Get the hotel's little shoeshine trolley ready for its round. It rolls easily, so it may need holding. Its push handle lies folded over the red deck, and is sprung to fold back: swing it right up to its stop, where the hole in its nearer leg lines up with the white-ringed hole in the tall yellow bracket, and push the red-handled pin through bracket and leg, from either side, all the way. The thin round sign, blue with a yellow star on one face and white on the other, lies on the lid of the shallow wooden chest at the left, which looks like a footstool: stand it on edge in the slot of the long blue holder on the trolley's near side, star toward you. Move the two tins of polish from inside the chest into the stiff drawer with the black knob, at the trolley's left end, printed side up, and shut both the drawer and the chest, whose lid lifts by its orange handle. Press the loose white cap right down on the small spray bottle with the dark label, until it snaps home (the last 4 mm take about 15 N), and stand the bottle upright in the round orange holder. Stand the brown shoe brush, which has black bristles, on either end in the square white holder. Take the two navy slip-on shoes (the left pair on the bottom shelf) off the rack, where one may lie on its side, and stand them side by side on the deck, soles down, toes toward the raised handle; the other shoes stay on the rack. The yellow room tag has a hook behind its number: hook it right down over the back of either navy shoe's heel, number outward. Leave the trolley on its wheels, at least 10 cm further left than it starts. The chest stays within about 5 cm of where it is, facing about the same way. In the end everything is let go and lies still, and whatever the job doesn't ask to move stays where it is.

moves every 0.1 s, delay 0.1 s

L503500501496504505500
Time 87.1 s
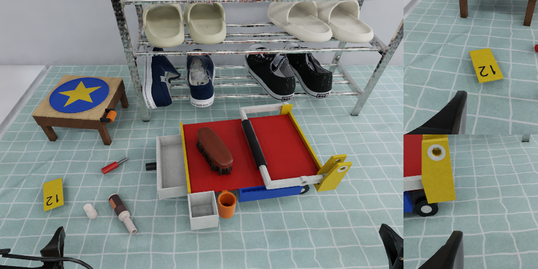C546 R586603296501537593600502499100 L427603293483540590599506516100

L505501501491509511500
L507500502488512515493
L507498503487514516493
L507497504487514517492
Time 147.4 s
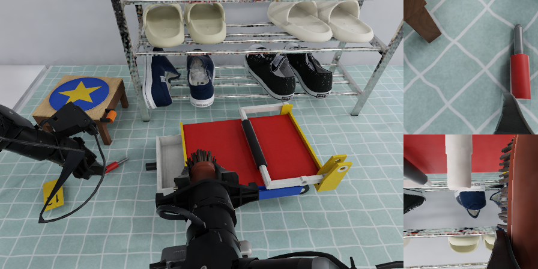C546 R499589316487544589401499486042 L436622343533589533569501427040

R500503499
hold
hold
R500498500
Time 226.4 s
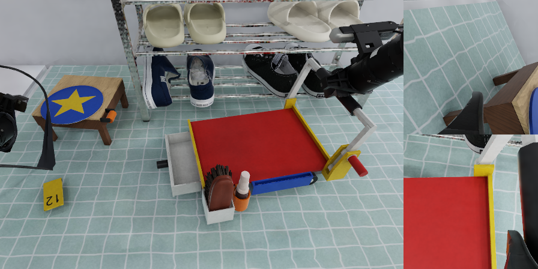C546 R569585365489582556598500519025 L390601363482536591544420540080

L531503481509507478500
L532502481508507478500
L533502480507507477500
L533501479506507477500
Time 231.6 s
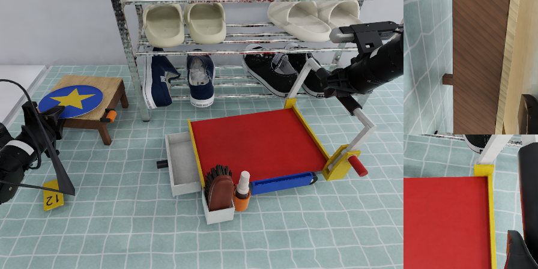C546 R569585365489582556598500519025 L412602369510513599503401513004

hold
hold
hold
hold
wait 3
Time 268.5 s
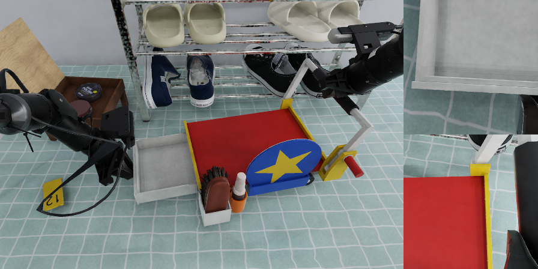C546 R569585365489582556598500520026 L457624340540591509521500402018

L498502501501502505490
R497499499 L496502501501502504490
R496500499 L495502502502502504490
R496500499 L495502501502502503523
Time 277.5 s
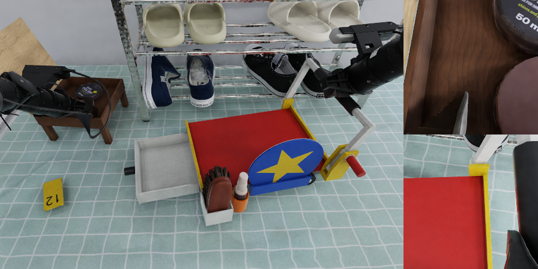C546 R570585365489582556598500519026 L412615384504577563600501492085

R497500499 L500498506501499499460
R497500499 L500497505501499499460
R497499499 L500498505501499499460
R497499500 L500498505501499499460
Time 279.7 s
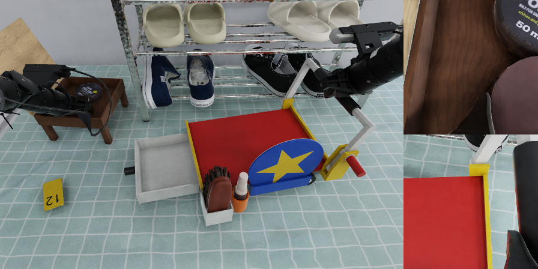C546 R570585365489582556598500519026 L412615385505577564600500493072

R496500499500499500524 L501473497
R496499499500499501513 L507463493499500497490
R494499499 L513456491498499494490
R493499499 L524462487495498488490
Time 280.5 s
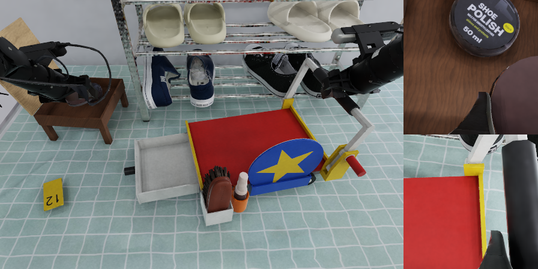C546 R571585365491582556598499518049 L423600380517581556598481498072

R496478484 L524483489495498488490
R497477486504501501508 L529481488494498486490
R498477488507503501508 L533480487493497484490
R497482491506502502505 L526483489495498487490
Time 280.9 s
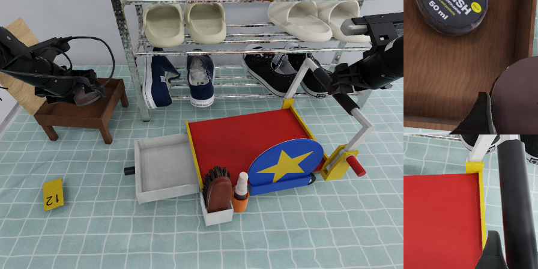C546 R572578360491580559599499516056 L431596376528583549594467503072

R496488498511504503516 L529481488494498485490
R493492503516505503515 L533479486493498483490
R492495504514504503508 L527482489495498487490
R489491503516502505517 L530481487494498486490
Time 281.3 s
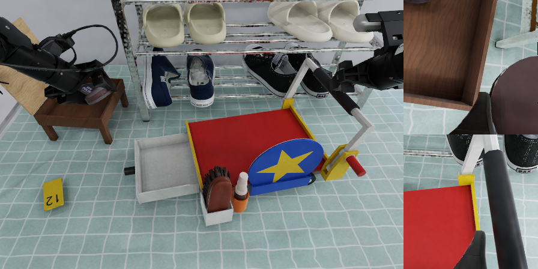C546 R573576360494572569600499509071 L440592373539581544587453510072

R486489501519501506516 L533479486493498484490
R486490500516500505508 L526482488494498487490
R482488497517499507512 L530480487494498485490
R479486494519497508511 L533479486493498483490
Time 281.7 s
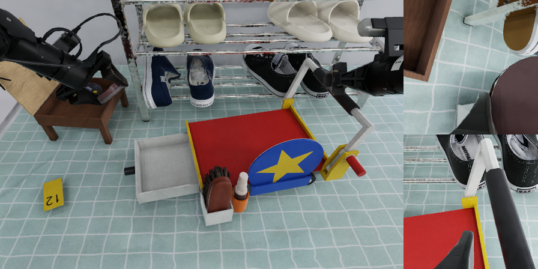C546 R570574360492557582600504507094 L450587369550577538578440518072

R481488494515497507506 L527482488495499486490
R477487491515494509500 L530481486494499485490
R473487486516492511500 L534480484492498483490
R477489488513493508500 L527485486493498486490
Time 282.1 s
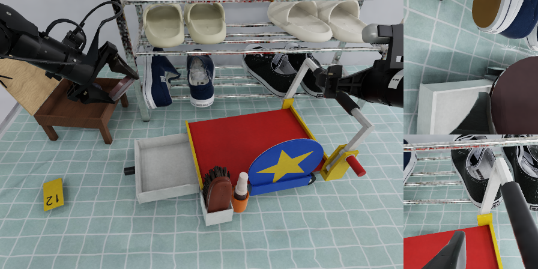C546 R566572357486544588599510511097 L458582366560572535569431523072

R473487490513491510500 L530485484492499485490
R467485490514489513500 L533484483491498483490
R471488492511490510500 L527487486493499486490
R465486496510488511500 L529485484493499485490
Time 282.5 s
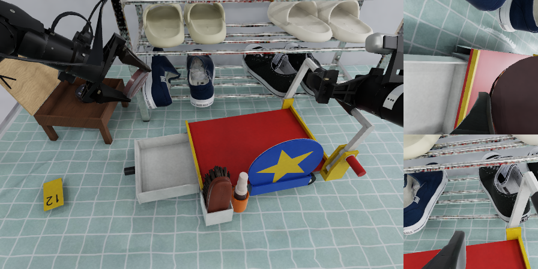C546 R558569355474530592596519521097 L467578363569564532556424532072

R460485499510487513500 L533483482491498483490
R466489500507489510500 L527486485493499486490
R463493498506487510500 L529484485492499485490
R459494496506485512500 L532482483491498483490
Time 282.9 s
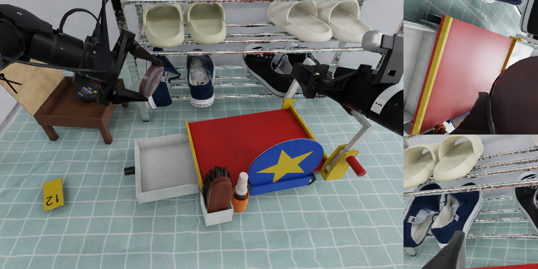C546 R550565355462518591591527533097 L475574360577556529544419539072

R466495496505487510500 L526486485493498486490
R464495493504486511500 L529484485493498484490
R461496490504484512500 L532482485492498482490
R467497491503487510500 L524485489494498486490
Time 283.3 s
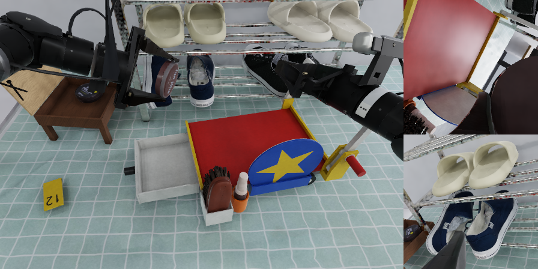C546 R539563354448507585581536547097 L485570355586545526529417548072

R467497487502485510500 L526483488493497485490
R464497484502483511500 L529482487492496483490
R470499486501486509500 L524485489493497486490
R470499484500486509500 L524485489493497486490
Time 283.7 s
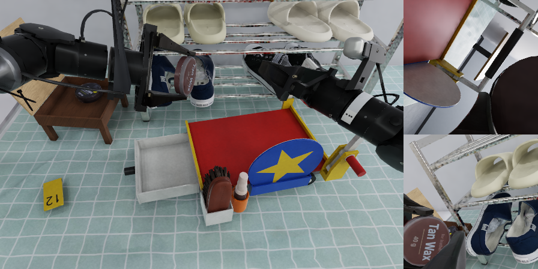C546 R530562351435499576568543559097 L495566352591533525515418555072

R472499483500486510500 L523485490494497487490
R473499483500486509500 L522486489494497487490
R475499483499486508500 L517488491495498489490
R478500483499488507500 L511490494497498492490
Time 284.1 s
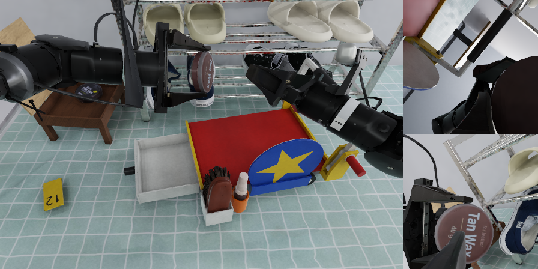C546 R523561346425492566554550568097 L502562349594523526503421561072

R481500485499489507500 L507492495498498494490
R483500487499491506500 L505494496498498496490
R486500488499492505500 L504495496498499496490
R488501490499494503500 L503496497499499497490
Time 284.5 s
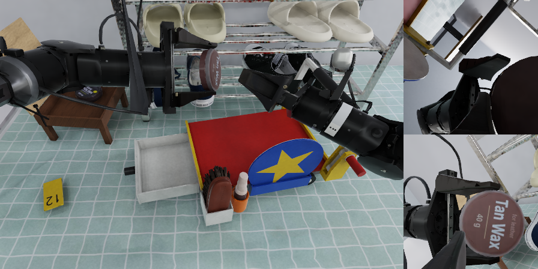C546 R519560343421488560546553571097 L504561348594520527499422562072

R489501491499494503500 L502496497
R488502491499494503500 L501497497
R487501490499493504500 L500497497
R489501491499494503500 L500498497
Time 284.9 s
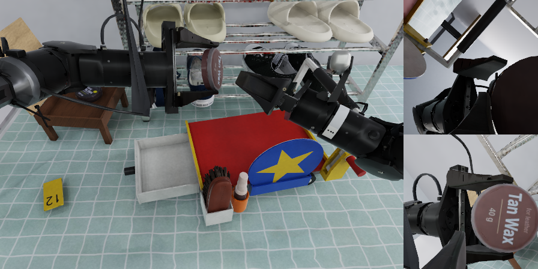C546 R517561341418487556540555573097 L504561348594520527498422563072

R491501493500496502500 L500498497
R493500495500497502500 L500497498
R494501496 L500497498
R494501496 L500497498
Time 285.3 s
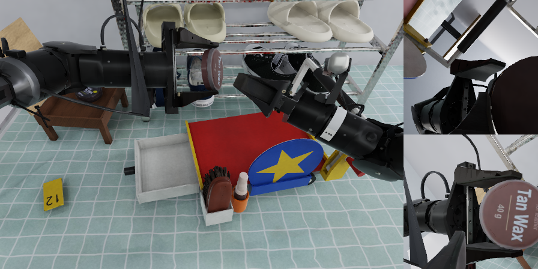C546 R517560341417486554538556574097 L504561348594520527498422563072

R495501496 L500497497
R495501497 L500497497
R495501497 L500498498
R495501497 L500499498
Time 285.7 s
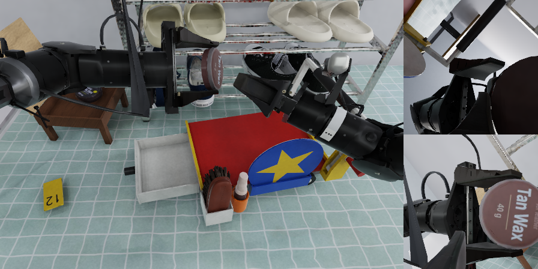C546 R516560341417485554538556574097 L504560348594519527498422563072

R495501497 L500499498
R495501497 L500499498
R496501497 L499499499
R497500498 L499499498
L500499499
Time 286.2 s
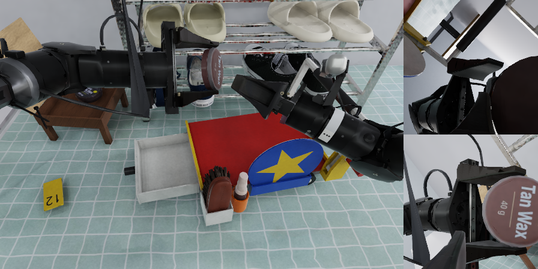C546 R515561340416485553537556574097 L504560348594519527497423563072

hold
hold
hold
hold
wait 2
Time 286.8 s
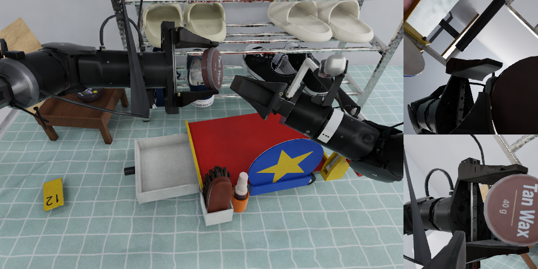C546 R515561340416485553537556574097 L504560348594519527497422563072

hold
hold
R489498508
R478495516
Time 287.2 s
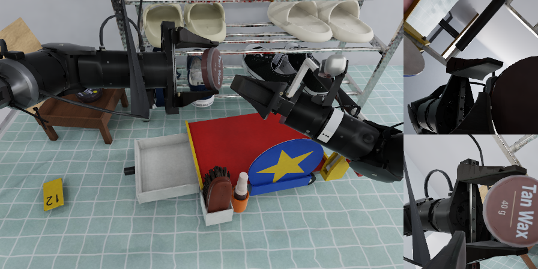C546 R513561340416485552536557574097 L504560348594518527497422563072

R472493521
R473492523
R478494519
R483495515
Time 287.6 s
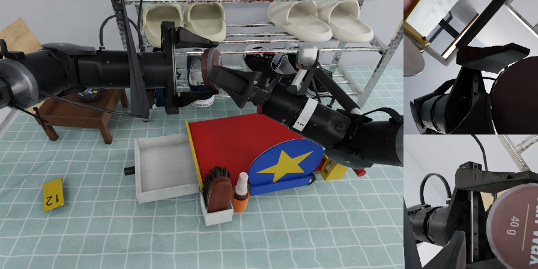C546 R505559346416484552535556575097 L504560348594519527497422563072

R490497510
R495498508
R498498506
R499498504
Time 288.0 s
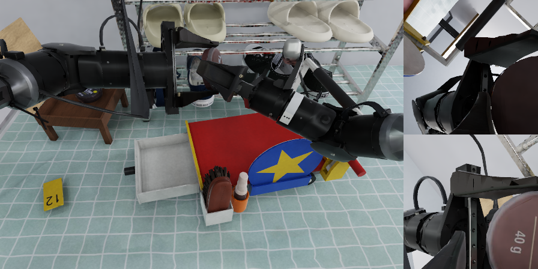C546 R502559348416485552536556574097 L504560348594519527497422563072

R500497503
R500497503
R500497504500500499460
R500497503500500499460
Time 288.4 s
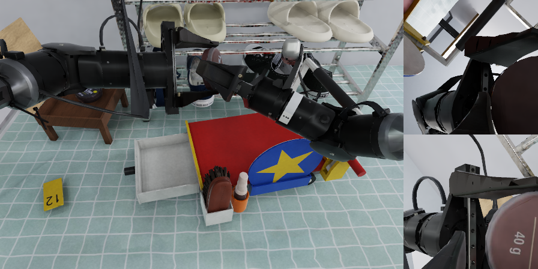C546 R502559348416485552536557574077 L504560348594518527497422563072

R500497503500501499460
R500498503500501499460
R500498503500501499460
R500498503500500499460
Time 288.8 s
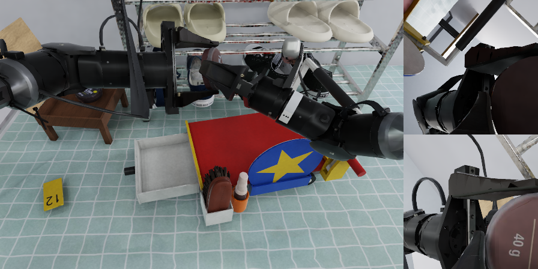C546 R502559348416485552536557574072 L504560347594518527497422563072

R500498503
R500498503
R500498502
R500498502
R500498502
R500498502
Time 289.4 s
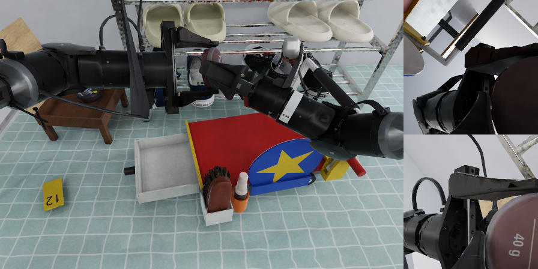C546 R502559348416485552536557574072 L504560348594518527497422563072

R500498502
R500498502
R500498502 L500500500500500500529
R500499501 L500500499500500500529
L500500499500500500523
R500498500 L500501499500500500505
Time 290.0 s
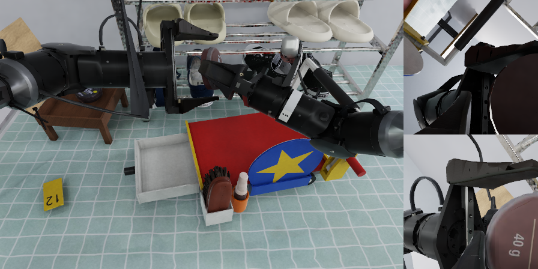C546 R502559348416486552536557574072 L504560348594518528497422563099

R500497500
R500497500
R500497500
R500498499
R500498499
R501498499
R501498500
R501498499 L485498497
R500498499 L471496493500500501500
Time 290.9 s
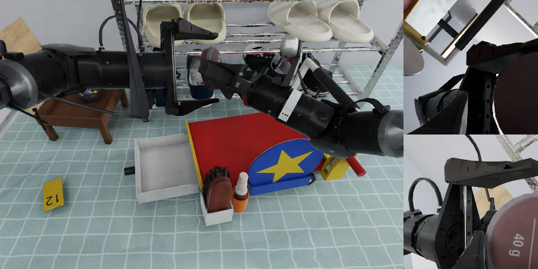C546 R502559349416486552536557574072 L504560347594518528497422563099

R500498499 L473496493
R500498499 L470502497503502506500
R501498499 L467507501505503511500
R501498499 L466512506509504516500
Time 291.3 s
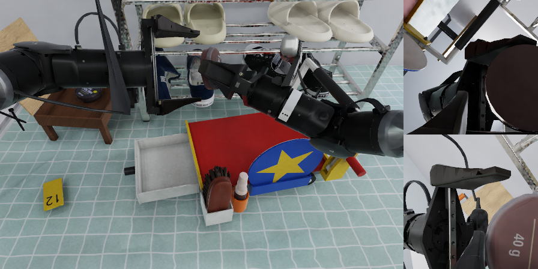C546 R502559349416486552536557574072 L494560346594521528500421561099

R501498499 L466514513512503520500
R500498499 L468518516513503521500
R500498499 L468521518512503522500
R501498499 L467522519512503522500
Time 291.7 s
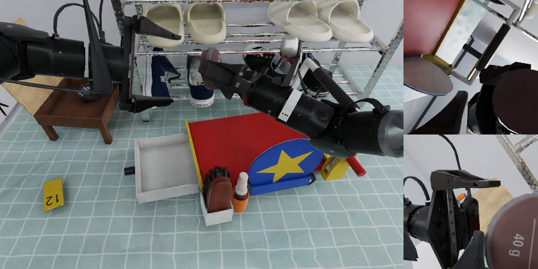C546 R502559349416486552536557574072 L483564351587539530522414547099

R501498499 L467522519511503522500
R492507509498504495490 L468521518511503521500
R483515519496507489490 L470519517510503520500
R482517521495507488490 L475516514508502516500
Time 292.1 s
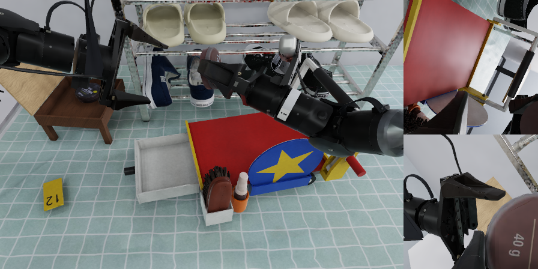C546 R500561351417491555541556572072 L475568356579551533540416536099

R480522522494508486490 L474516516508501516500
R479525523493510485490 L471517518510501518500
R484520518494508488490 L475514516508501515500
R483523516493508487490 L471516519509501516500
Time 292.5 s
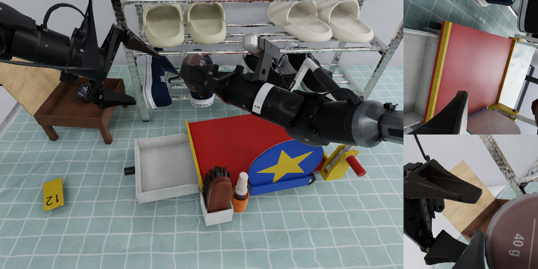C546 R493569358422509562556553564072 L469572359571561535555420527099

R481525517492509485490 L466518523510501519500
R480527514491509483490 L461521528510501521500
R482529509490509482490 L458522530509502521500
R487523506492507486490 L464519525506501517500
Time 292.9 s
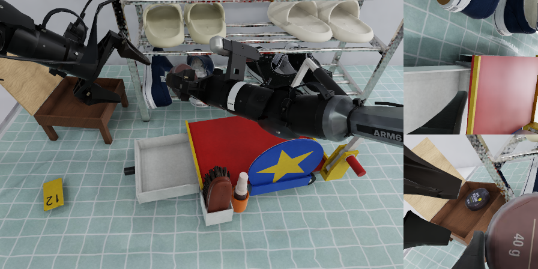C546 R487577363431528567571546553072 L459578365560570539570430517099

R489522502492506487490 L464518525506501517500
R489522499491506486490 L463519526506502518500
R490519498492505487490 L465517525506502516500
R490520494492504487490 L463518526506502517500
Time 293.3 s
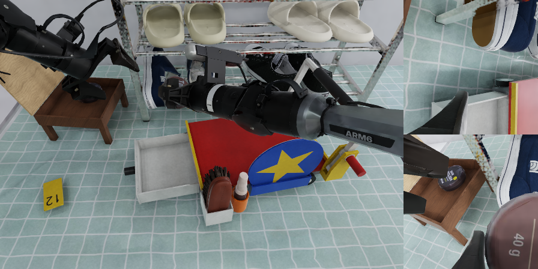C546 R483585363442544568581539544072 L450583372549577541581442510099

R490521491491504486490 L461519527506502518500
R492519490492504487490 L463516525505501517500
R492519486491504486490 L462517525506501517500
R493520483490504486490 L460518526506501518500
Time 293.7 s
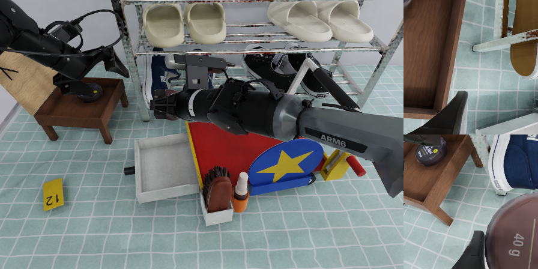C546 R480592360453559566588530537072 L441589378538582544590456503099

R495517484491503487490 L463516525506501516500
R496517480491502486490 L462517526506502517500
R496518476490502485490 L460517527507502518500
R497516477491502487490 L463515524506501517500
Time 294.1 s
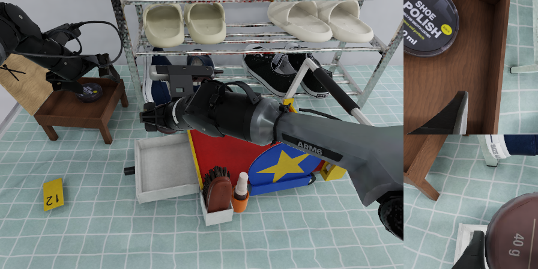C546 R478598355465572560593520531072 L432594386526584547596472497099

R498516472490501486490 L461515524507501517500
R499515471490501486490 L462515524506501517500
R500513472490501487490 L463513524506502516500
R501512475492501488490 L469510519505501513500
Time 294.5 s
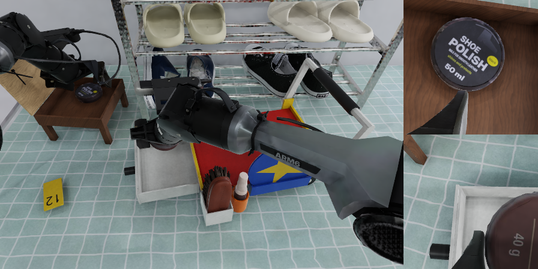C546 R477602346477582553596509528072 L423600392514585551599489492099

R502511478493500490490 L474507515504500510500
R503510481494500492490 L479504512504499508500
R502508485495500494490 L482503510504499507500
R501508490497500496490 L485501507503499505500
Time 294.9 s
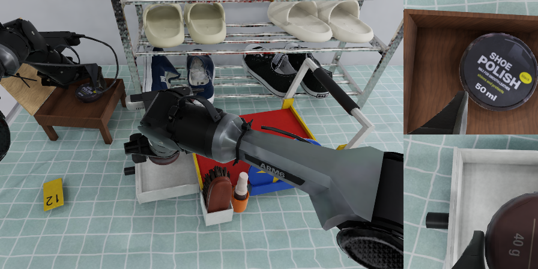C546 R477606340485587547596502527072 L418602395508584554599497490099

R501508494498500497490 L487501505502499503500
R501509496 L489502504
R502509496 L490502504
R501509497 L490501503
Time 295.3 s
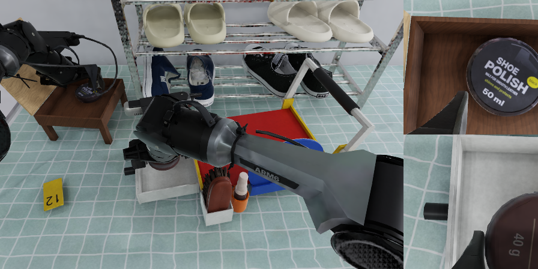C546 R478608339487588546596500527072 L418602396507584554599499489099

R501510497 L491500503
R500507498 L491500503
R500505498 L491500503501498502500
R500503499 L491500503501498502500
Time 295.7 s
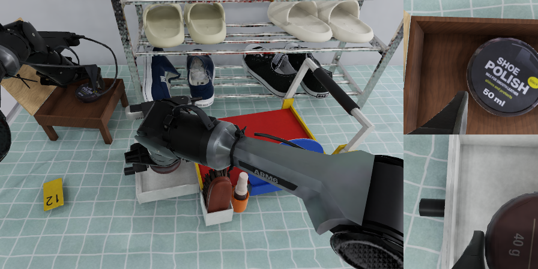C546 R478610338487588545596500527072 L418602396507584554599499489099

R500502499 L491500503
L491500503
L491500503
L491500503
L491500503
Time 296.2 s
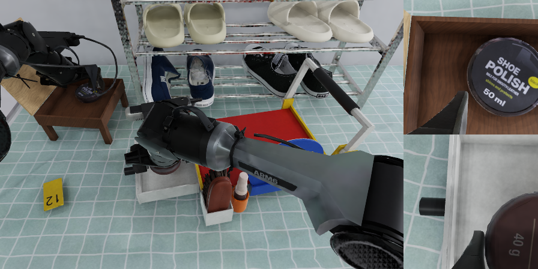C546 R478610338487588545596500527072 L417602396507584554599499489099

L492499503
L494499502
L497499502
L498500501
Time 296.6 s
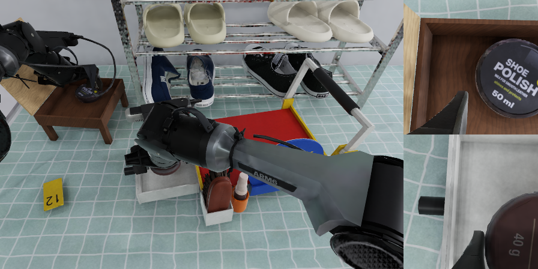C546 R478610338488588545596500527071 L416602396505584555599501489099

hold
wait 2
R500499499 L499511508
R501498497 L499523515
R501498497501500501490 L500529518
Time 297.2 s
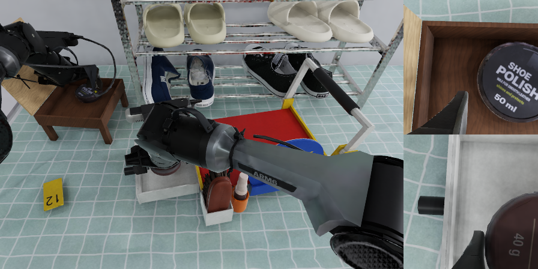C546 R478611338488588545596499527071 L415605399505583555599501490099

R501497497 L502529518
R500495499 L502520515
R500495500 L503513512
R500502500 L505506508
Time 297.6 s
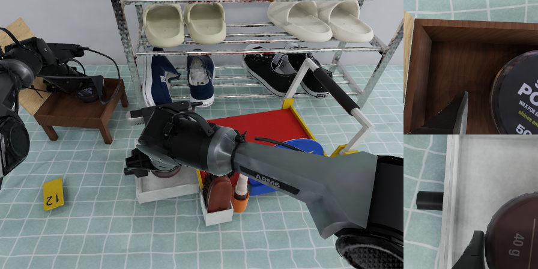C546 R478611337488588546596500527071 L413614403504584555600501491099

R500509500 L506503504
R500514499 L506500502
R499515499 L506499502
R499514499 L505499501500500499460
